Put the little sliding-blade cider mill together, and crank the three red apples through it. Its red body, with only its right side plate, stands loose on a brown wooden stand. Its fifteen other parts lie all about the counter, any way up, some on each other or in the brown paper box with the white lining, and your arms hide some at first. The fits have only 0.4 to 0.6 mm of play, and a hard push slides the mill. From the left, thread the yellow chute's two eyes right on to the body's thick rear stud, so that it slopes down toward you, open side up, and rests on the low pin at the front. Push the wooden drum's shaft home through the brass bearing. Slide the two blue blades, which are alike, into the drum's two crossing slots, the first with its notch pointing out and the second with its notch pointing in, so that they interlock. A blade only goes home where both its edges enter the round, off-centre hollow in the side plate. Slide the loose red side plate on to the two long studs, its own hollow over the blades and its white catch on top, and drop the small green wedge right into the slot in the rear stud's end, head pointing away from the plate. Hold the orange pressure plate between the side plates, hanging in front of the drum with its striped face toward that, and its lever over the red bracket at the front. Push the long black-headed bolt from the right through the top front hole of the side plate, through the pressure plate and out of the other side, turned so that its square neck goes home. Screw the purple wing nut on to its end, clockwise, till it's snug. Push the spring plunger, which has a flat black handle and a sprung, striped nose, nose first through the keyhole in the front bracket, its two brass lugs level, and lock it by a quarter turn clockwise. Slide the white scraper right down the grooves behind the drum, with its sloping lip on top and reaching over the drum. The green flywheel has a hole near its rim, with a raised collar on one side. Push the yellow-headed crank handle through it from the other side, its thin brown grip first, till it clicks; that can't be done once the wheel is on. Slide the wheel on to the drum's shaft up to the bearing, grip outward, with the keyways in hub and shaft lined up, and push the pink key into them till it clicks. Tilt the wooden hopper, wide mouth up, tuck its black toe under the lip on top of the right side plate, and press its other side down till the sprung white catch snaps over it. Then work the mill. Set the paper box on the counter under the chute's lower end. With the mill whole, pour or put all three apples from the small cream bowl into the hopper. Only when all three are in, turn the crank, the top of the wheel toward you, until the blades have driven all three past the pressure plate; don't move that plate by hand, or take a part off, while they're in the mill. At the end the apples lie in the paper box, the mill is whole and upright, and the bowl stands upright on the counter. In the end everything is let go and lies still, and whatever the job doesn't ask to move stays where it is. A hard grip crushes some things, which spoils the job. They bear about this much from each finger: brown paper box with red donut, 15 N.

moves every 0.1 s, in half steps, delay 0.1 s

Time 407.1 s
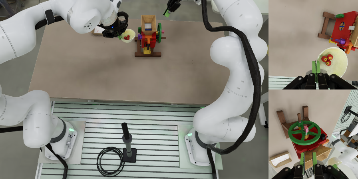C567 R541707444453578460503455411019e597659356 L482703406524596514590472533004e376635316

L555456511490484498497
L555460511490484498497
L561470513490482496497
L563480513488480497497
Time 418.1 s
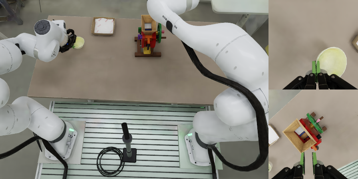C567 R525687421494597522576519438019e582633299 L407751424507593537567468567004e377634305

L486538501504500502497
L490530502504500502497
L496520502
L498518500
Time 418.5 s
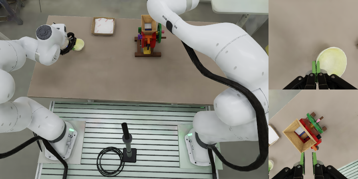C567 R525687421494597522576519438019e582633299 L405757424506592539567467567004e379633308

L502516500
L500514502
L500514500
L500512500
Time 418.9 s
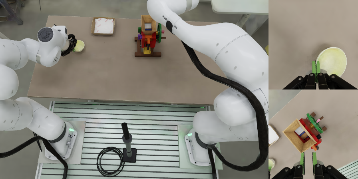C567 R525687421494597522576519438019e582633299 L405760424506592539567467567004e381633311

L500512500
L500506500
hold
hold
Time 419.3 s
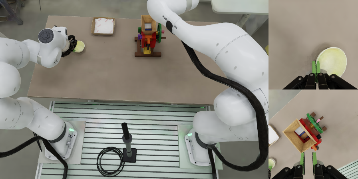C567 R525687421494597522576519438019e582633299 L405762425506592539567467567004e382633313

hold
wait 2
L502502498500500500516
L502502498500500500516
L500502500500500500516
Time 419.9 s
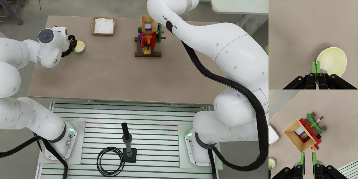C567 R525687421494597522576519438019e582633299 L405762424506592539567467567014e382633313

L498498504500500500505
L498498504
hold
hold
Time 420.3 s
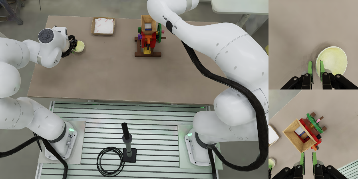C567 R525687421494597522576519438019e582633299 L405762424506592539567467567019e382633312

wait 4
L500494496
L500488494
L499466488
L497448480
L497436482500500502522
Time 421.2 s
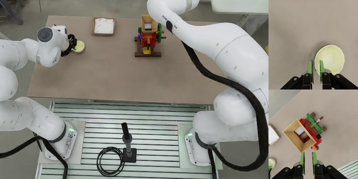C567 R525687421494597522576519438019e582633299 L405758424506592539567467567019e380633309

L497436488500502502522
L508458502500512506524
L516476507500522508515
L527494513501528512500
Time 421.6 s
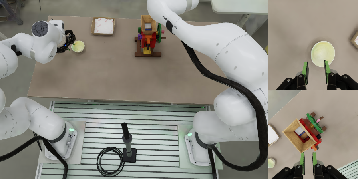C567 R525687421494597522576519438019e582633299 L406746422506592539572469562043e374634298

L527500517501532512500
L527504521501534514489
L527504519501536514489
L529502519501536512483
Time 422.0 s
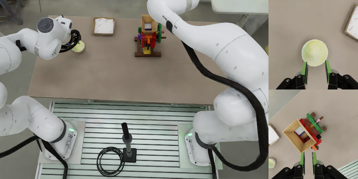C567 R525687421494597522576519438019e582633299 L413747426507592538589478539034e375634304

L529502517501534512492
L527504519501534512491
L527504519501534514500
L527502519501534514500
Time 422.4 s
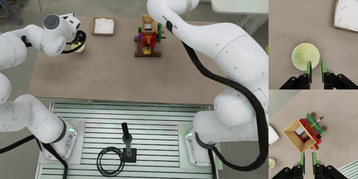C567 R525687421494597522576519438019e582633299 L418747429508593536597485517025e377634309

L527502519501534514500
L529502517499534512500
L529504519499534512500
L527502519501534512500
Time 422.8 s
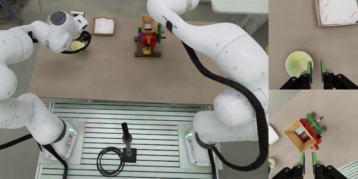C567 R525687421494597522576519438019e582633299 L425748433508594534599496487024e381634316

L527504519501534512500
L527504517501534512500
L529502519501536514500
L529502519501536514500
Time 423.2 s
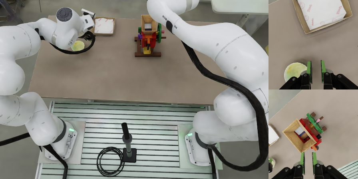C567 R525687421494597522576519438019e582633299 L430749436508594533593505465024e386634320

L527502519501534512500
L527504519501534512500
L527504517501534512500
L529504519499534514500
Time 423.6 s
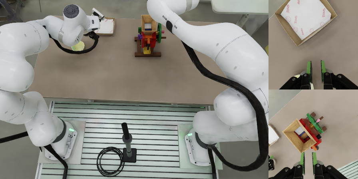C567 R525687421494597522576519438019e582633299 L436749440507594532580514441024e392635324

L527502519499534514500
L529502519501534512500
L529502519501534512500
L527504517501534512500
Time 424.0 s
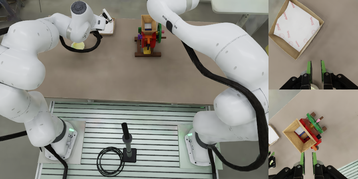C567 R525687421494597522576519438019e582633299 L443750443506595531560521423024e400636327

L529502519501534514500
L529504517501534512500
L527504519499534512500
L527504519499534512500
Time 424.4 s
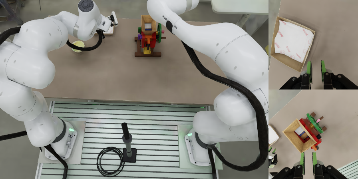C567 R525687421494597522576519438019e582633299 L449750447504595530535527410024e406638330

L527502519501532512500
L517502511500520508500
L510502508500516506500
L508500510500516506500
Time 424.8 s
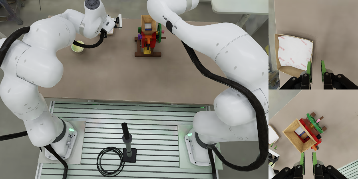C567 R525687421494597522576519438019e582633299 L454751450503596529513529405024e412640332

L514500509500516506500
L512504509498514506500
L506502506500508502500
L504500506500508502500
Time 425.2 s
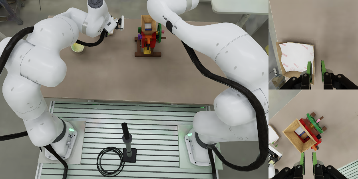C567 R525687421494597522576519438019e582633299 L457751452502596529502529404024e414641333

L508500506500512504500
L510502506500512506500
L506502506500506504500
hold
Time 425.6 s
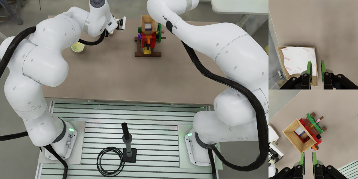C567 R525687421494597522576519438019e582633299 L458752453501596529494529405024e415642334

L496498500
hold
hold
hold
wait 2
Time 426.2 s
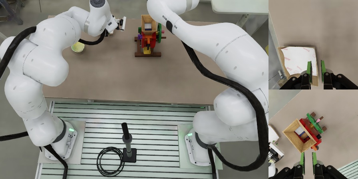C567 R525687421494597522576519438019e582633299 L458752452501596529494529404024e416642335

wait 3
L500508502
L500516506
L501528512
L501534514
L503530512
L502522510
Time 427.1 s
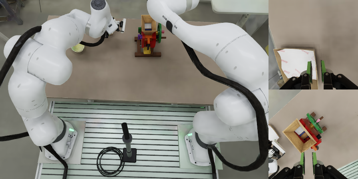C567 R525687421494597522576519438019e582633299 L457758454501596529495529404024e418644337

L502514508
L502514508
L502514508
L502514508
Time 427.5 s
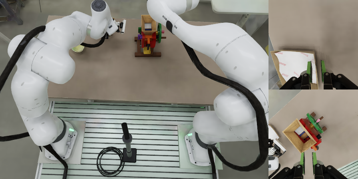C567 R525687421494597522576519438019e582633299 L458761455501596529495529404024e419646339

L502514508
L502512506
L502508506500500498492
L502504504500500498492
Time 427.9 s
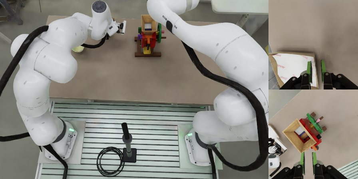C567 R525687421494597522576519438019e582633299 L458763456501596529495529404023e421647340

L500500504500500500490
hold
hold
hold
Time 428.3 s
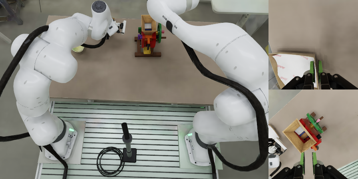C567 R525687421494597522576519438019e582633299 L458763456502596529495529404013e421647340

hold
hold
hold
hold
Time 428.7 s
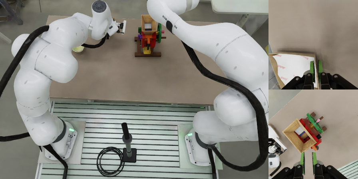C567 R525687421494597522576519438019e582633299 L458763456501596529495529404013e421647340

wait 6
L502500496
L504500492
L509500482
L513500473
L512498461500500500500
L510500453
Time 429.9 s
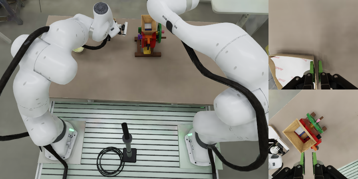C567 R525687421494597522576519438019e582633299 L460763452501596529495529404013e420646338

L507498440500498500500
L507498432
L505498428
L505500432
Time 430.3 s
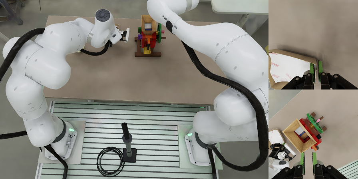C567 R525687421494597522576519438019e582633299 L463763438501596528496528404013e416641332

L507500432500498500500
L511498429
L511498431
L509498432
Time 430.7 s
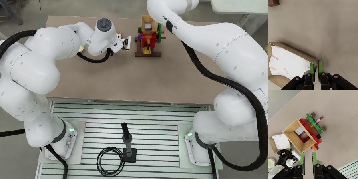C567 R525687421494597522576519438019e582633299 L465763424501596528497528404013e409638326

L513500433502498500500
L515498431
L519498431
L519498433
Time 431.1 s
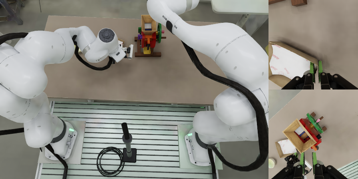C567 R525687421494597522576519438019e582633299 L468763412500596528498528404013e403635323

L523498435
L527500437500498500500
L531498436
L531498438
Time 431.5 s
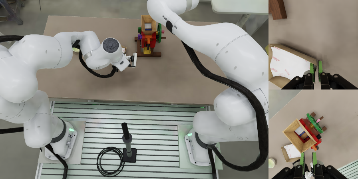C567 R525687421494597522576519438019e582633299 L474763397500596528499528404013e399634320

L535498442
L537498444500498500500
L546498450
L550498452
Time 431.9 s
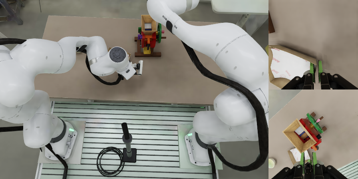C567 R525687421494597522576519438019e582633299 L481763387500596528500528404013e399634319

L554500459
L556502463
L561500471502498500500
L563500475
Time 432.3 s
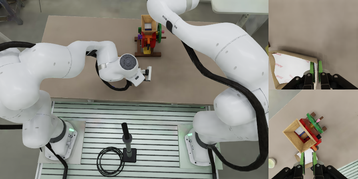C567 R525687421494597522576519438019e582633299 L492763378500596528500528404013e405635317

L567498481
L567498487
L568498497
L568500499
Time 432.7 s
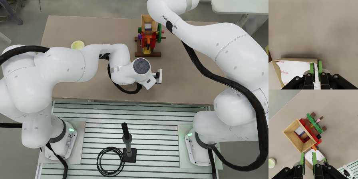C567 R525687421494597522576519438019e582633299 L506763375500596529501529404013e415637317

L568500505
L564500507
L540500506
L530500507
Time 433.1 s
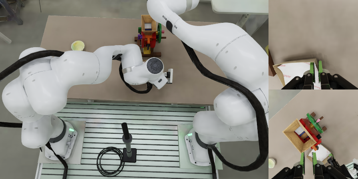C567 R525687421494597522576519438019e582633299 L520763376500596529501529404013e426642317

L528498509
L535498510
L528502507
L518500501
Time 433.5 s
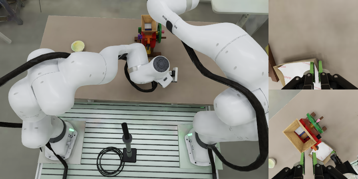C567 R525687421494597522576519438019e582633299 L525763378500596529501529404013e430644317

L512498503
L514498503
L516500503
L516502503
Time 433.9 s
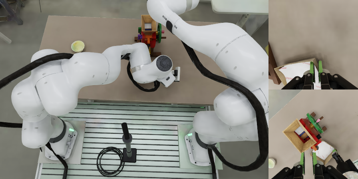C567 R525687421494597522576519438019e582633299 L528763378500596529501529404013e432645317

L514500503e507506514
L510500504e503504512
L504498504
hold
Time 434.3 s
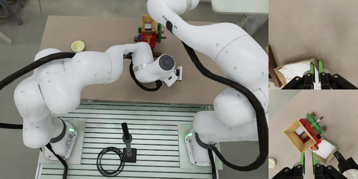C567 R525687421494597522576519438019e582633299 L531763379500596528501528404013e434646319

hold
hold
hold
L492498498500496500500
L486498495500490500500
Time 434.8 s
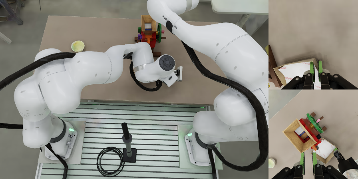C567 R525687421494597522576519438019e582633299 L531763379500596528501528404013e433646319

L471498489504480502500
L461500486506474502500
L457500482508472502500
L455498484508472500500
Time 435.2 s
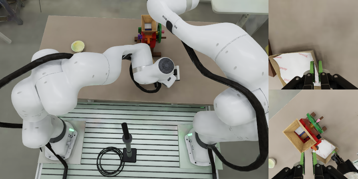C567 R525687421494597522576519438019e582633299 L525763377494595530516531406013e431645317

L464498498506486500500
L474500505502502500500
L485500517500512500500
L489500521500520500500
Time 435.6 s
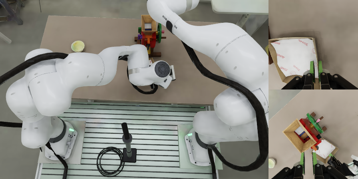C567 R525687421494597522576519438019e582633299 L518763376492594533522534409013e428642316

L491500520500522500500
L489502521500522500500
L493500512500512498500
L496500510500510498500
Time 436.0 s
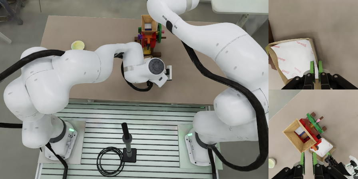C567 R525687421494597522576519438019e582633299 L516763381496594534509534406013e425642318

L496500510500512500500
L495502514500512500500
L495500514500508500500
L499498512
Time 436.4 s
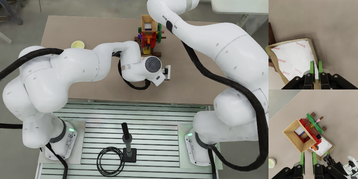C567 R525687421494597522576519438019e582633299 L515763383499594534502534406013e424641318

L500498508498504500500
L500500508
L503500512
L502500510
